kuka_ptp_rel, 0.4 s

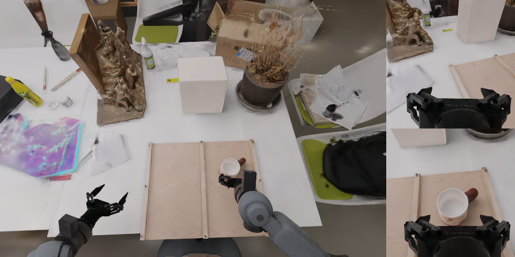R joints -62 53 -10 134 94 -36 87, 375 -143 137, 55 1 -83, -4 -100 -4, 102. L joints 129 -71 -74 -137 -29 31 31, 299 334 200, 78 -24 -58, -28 -96 1, 102. Camera 151 16 1000, 46 2 -89, 2 -100 -2

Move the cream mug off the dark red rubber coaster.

R: PTP_REL {A1 29.52, A2 -9.18, A3 -26.76, A4 -4.04, A5 16.51, A6 20.29, A7 -0.29}
